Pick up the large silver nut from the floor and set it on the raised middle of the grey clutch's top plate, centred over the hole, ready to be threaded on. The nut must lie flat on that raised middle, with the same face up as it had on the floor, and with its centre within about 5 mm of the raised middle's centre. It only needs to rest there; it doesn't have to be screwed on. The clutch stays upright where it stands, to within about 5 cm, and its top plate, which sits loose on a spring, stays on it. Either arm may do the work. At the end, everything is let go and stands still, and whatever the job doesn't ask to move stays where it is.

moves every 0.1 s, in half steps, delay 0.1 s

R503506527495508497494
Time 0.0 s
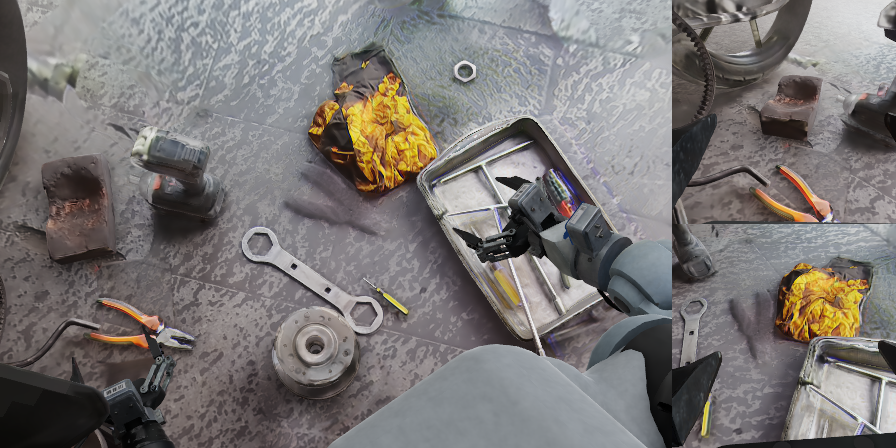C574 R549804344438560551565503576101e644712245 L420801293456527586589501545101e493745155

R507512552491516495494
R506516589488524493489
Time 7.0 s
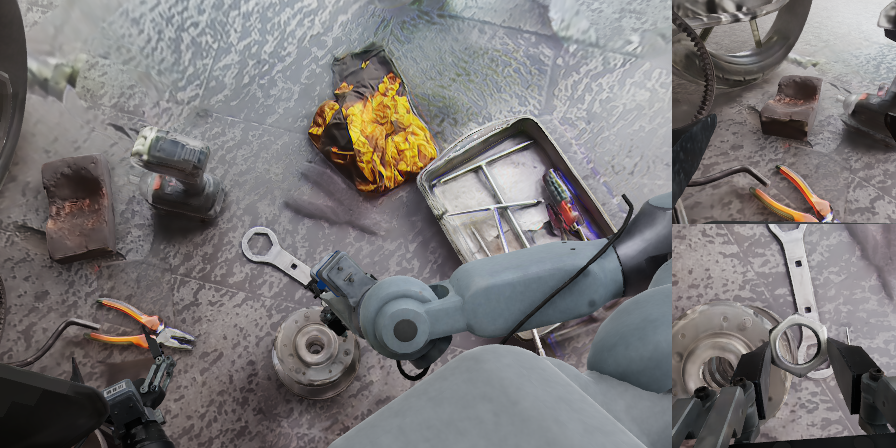C574 R499816307475594523566499575038e606739310 L420801293456527586589501545101e493745155

R468506433e449524500
R477508447e459510515
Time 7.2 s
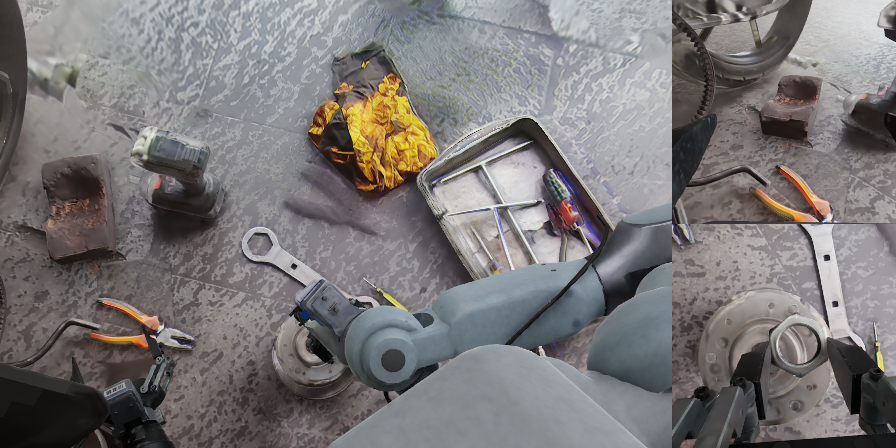C574 R494817295474594522566500575038e599743309 L420801293456527586589501545101e493745155

R487502486
R492500493
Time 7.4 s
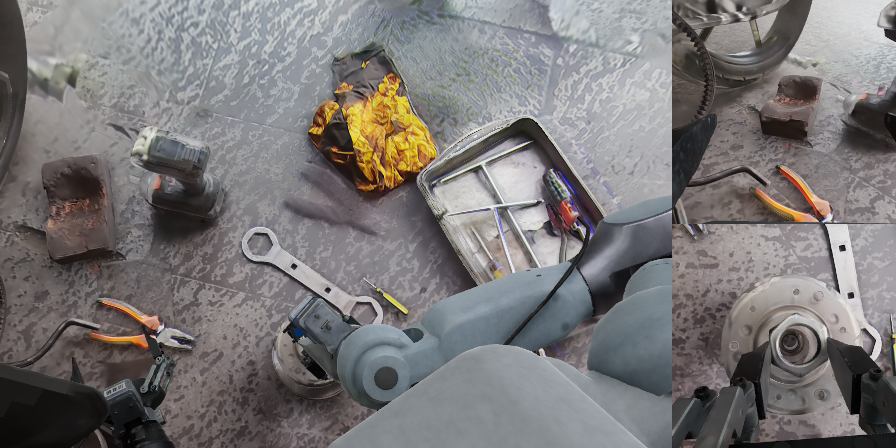C574 R493817293474594522565500576038e597744309 L420801293456527586589501545101e493745155

hold
hold
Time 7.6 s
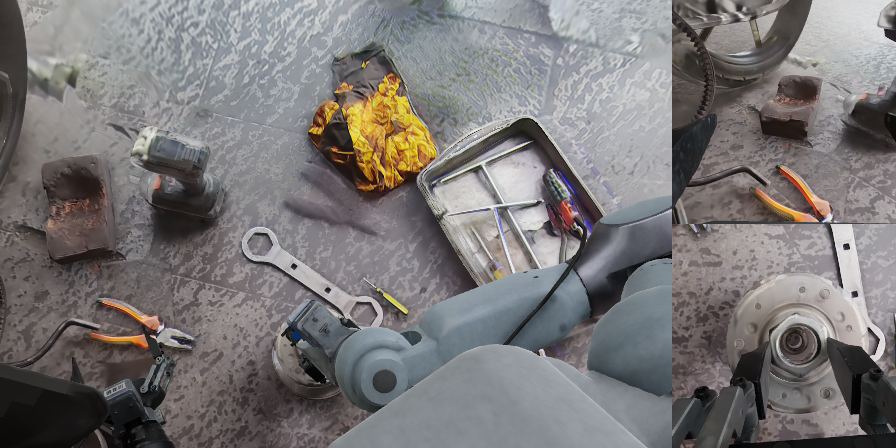C574 R493817294474594523565500576038e596744310 L420801293456527586589501545101e493745155

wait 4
R498506499
R500514500
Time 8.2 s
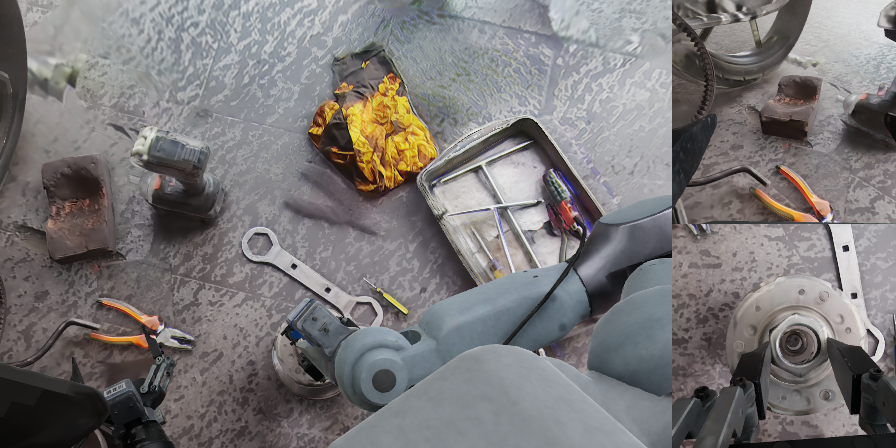C574 R492817294474594523565500576038e596744310 L420801293456527586589501545101e493745155

R500518500
R503518499e494490518
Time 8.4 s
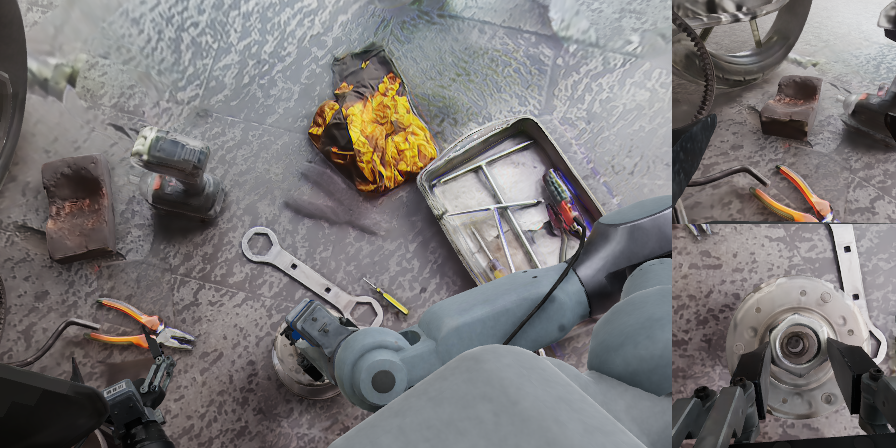C574 R492819294474594523565500576038e596744310 L420801293456527586589501545101e493745155

R504516498e492488521
R503514502
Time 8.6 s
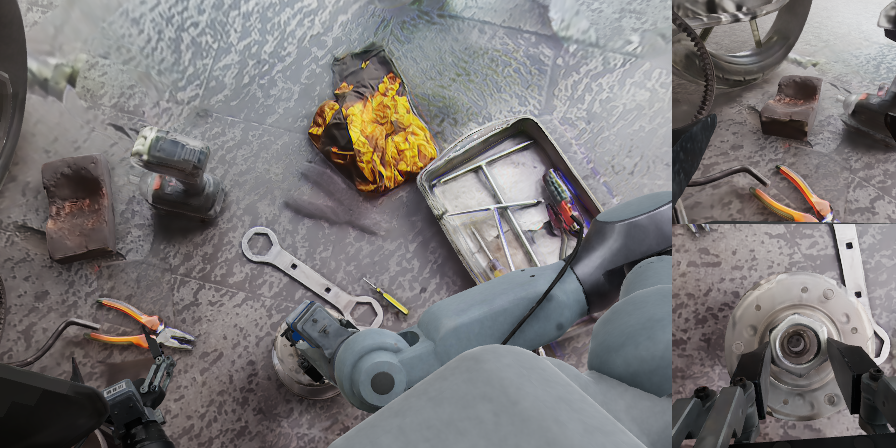C574 R492820294474594523565500576038e595743311 L420801293456527586589501545101e493745155

R502514501
R502510501
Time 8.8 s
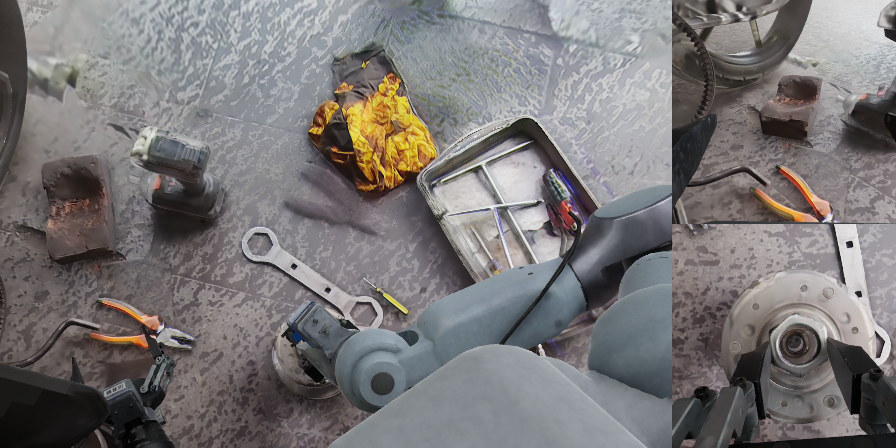C574 R492822294474594523565500576038e595743312 L420801293456527586589501545101e493745155

R500504500
hold
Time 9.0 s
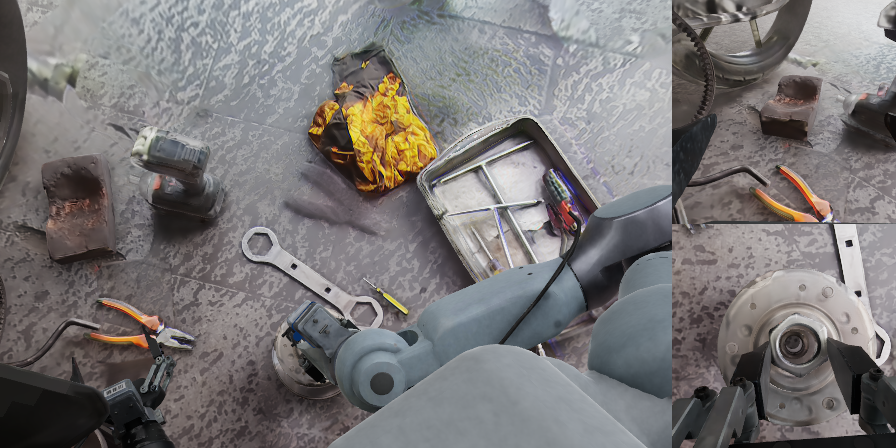C574 R492822294474594523565500576038e595743312 L420801293456527586589501545101e493745155

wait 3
R500502500498498499519
R500502500498498499519
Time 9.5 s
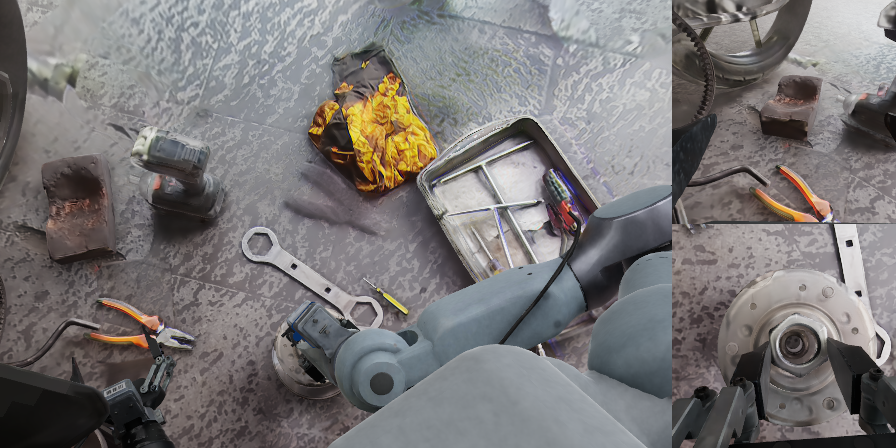C574 R492822294474594523565500576038e595743312 L420801293456527586589501545101e493745155

R501498503500500500516
R502498501500500500506
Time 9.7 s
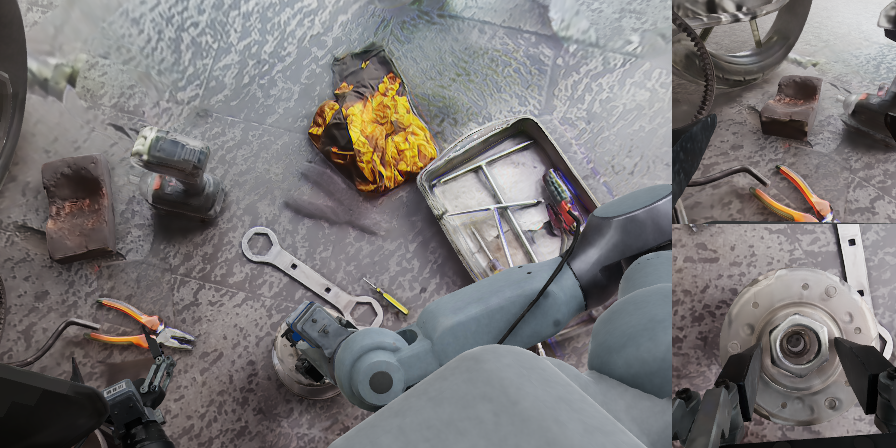C574 R492822294474594522565500576053e595743312 L420801293456527586589501545101e493745155

R500472500
R500446500e495488520
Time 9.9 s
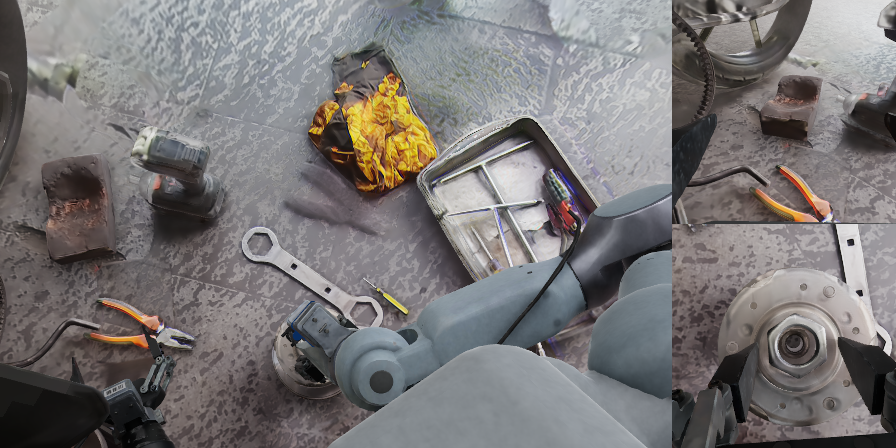C574 R493822294474594522565500576056e595742313 L420801293456527586589501545101e493745155

R496424500e491484527
R497418501
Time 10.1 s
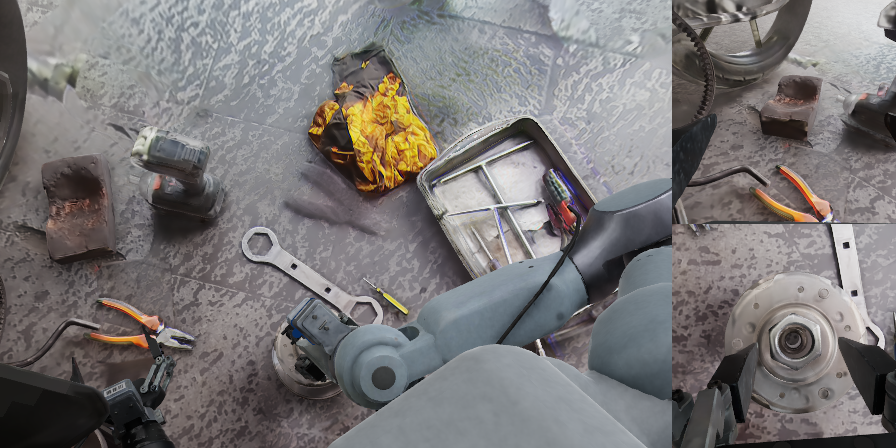C574 R493816294475594522565500576056e594742314 L420801293456527586589501545101e493745155

R497448498
R495480501
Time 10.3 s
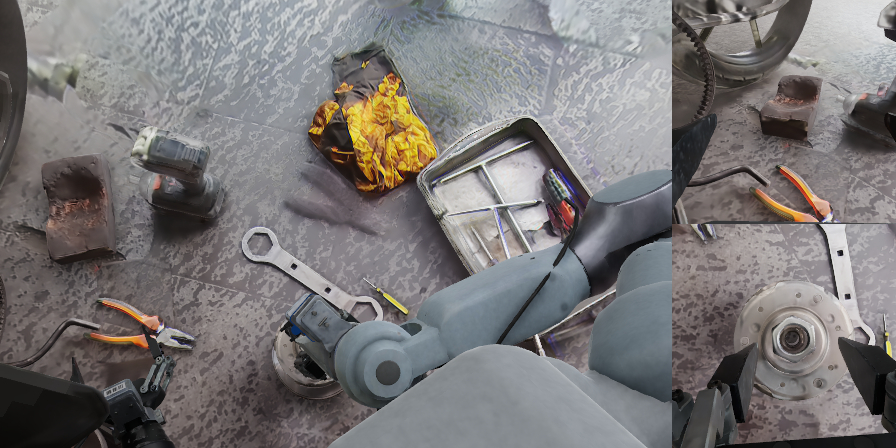C574 R493809294474594522565500576056e594741316 L420801293456527586589501545101e493745155

hold
hold
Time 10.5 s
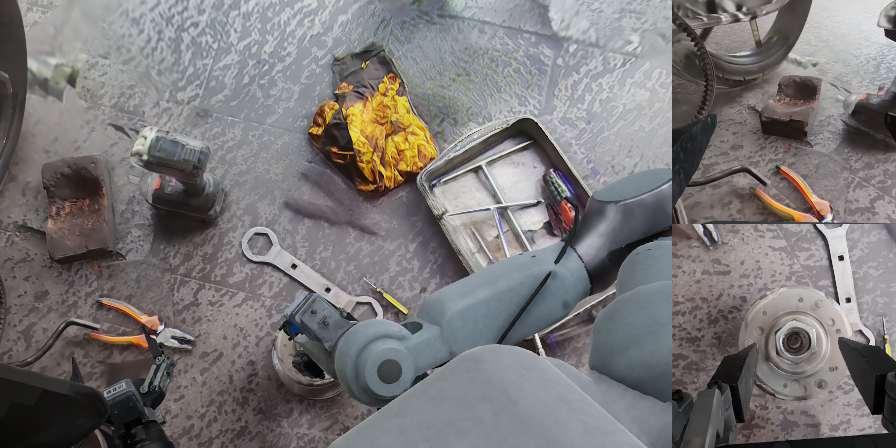C574 R492808294474594522565500576056e593740316 L420801293456527586589501545101e493745155

hold
hold
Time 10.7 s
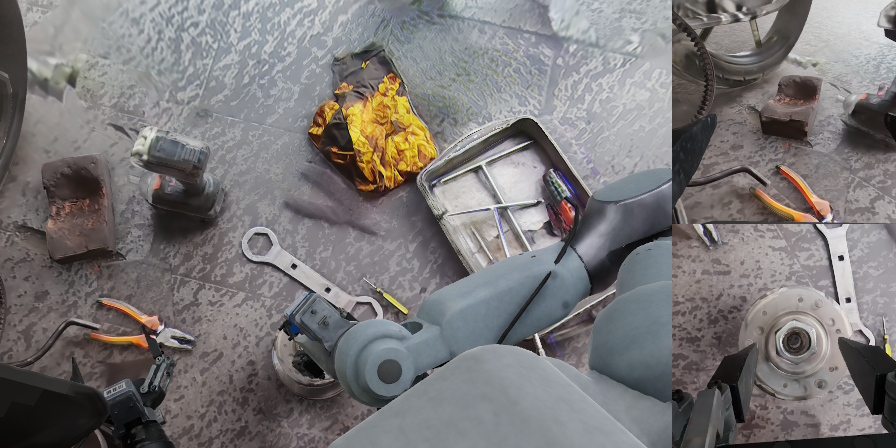C574 R492808294474594522565500576056e593740316 L420801293456527586589501545101e493745155

hold
hold
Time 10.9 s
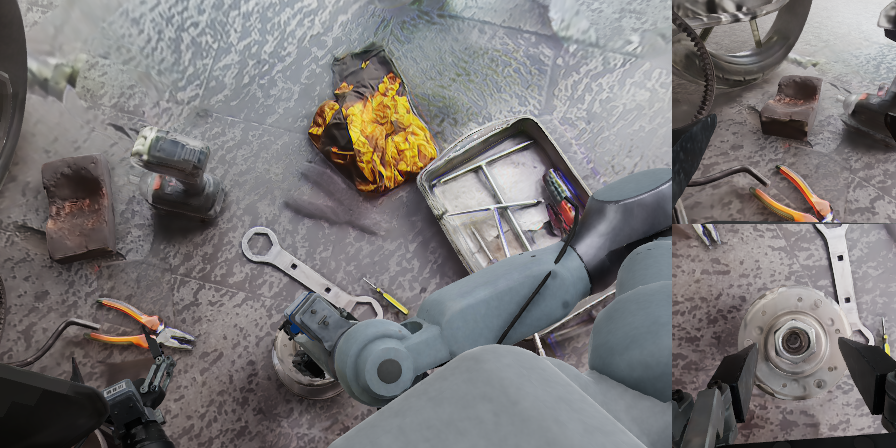C574 R492808294474594522565500576056e593740317 L420801293456527586589501545101e493745155

hold
hold
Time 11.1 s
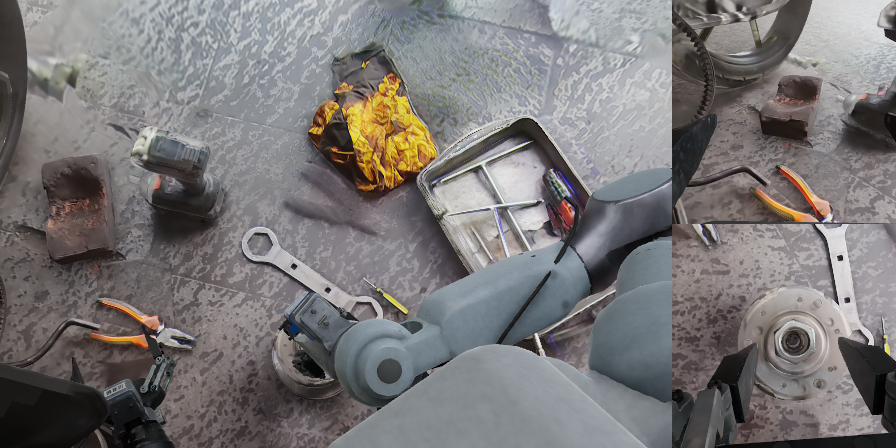C574 R492808294474594522565500576056e593740317 L420801293456527586589501545101e493745155

hold
hold
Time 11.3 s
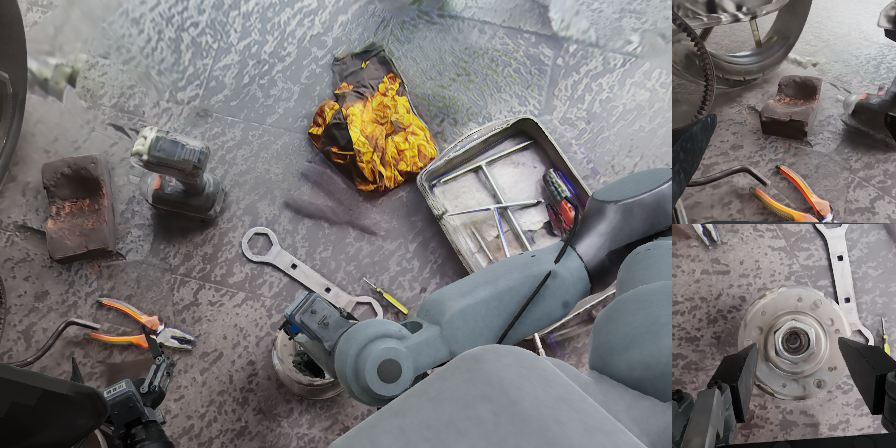C574 R492807294474594522565500576056e593740317 L420801293456527586589501545101e493745155

hold
hold
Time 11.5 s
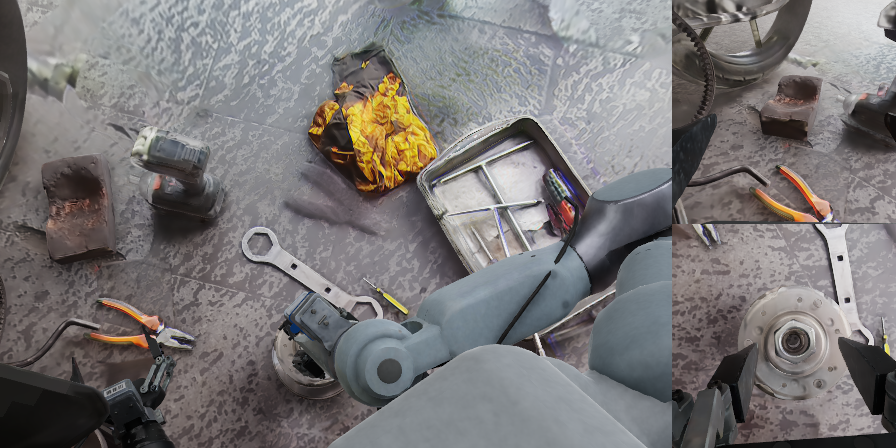C574 R492807294474594522565500576056e593740317 L420801293456527586589501545101e493745155

done
